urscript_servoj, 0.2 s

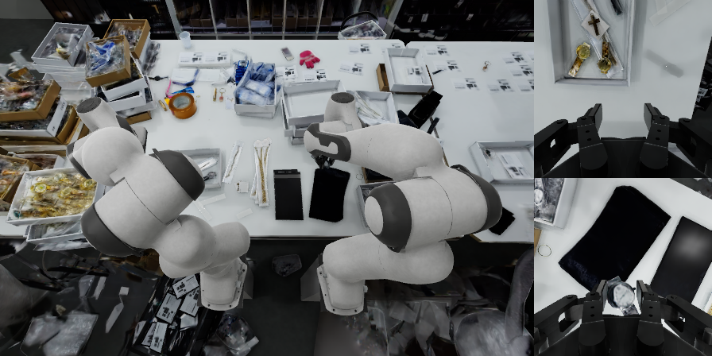R joints 13 -12 -4 -149 -2 130 120, 387 -169 176, -12 -3 -99, -43 90 3, 35. L joints 21 -9 23 -139 4 130 78, 340 554 220, 0 -1 -100, -99 -14 0, 50. Camera -164 43 1113, 45 2 -89, 3 -100 -1
servoj([0.2332, -0.2172, -0.0736, -2.6049, -0.0291, 2.2655, 2.0971]) # right
rq_move(151) # right
servoj([0.3681, -0.1509, 0.3934, -2.4199, 0.0708, 2.2755, 1.3558]) # left
rq_move(105) # left

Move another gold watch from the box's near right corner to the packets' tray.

servoj([0.3113, -0.1102, 0.0132, -2.5272, 0.0018, 2.3029, 2.1598]) # right
rq_move(255) # right
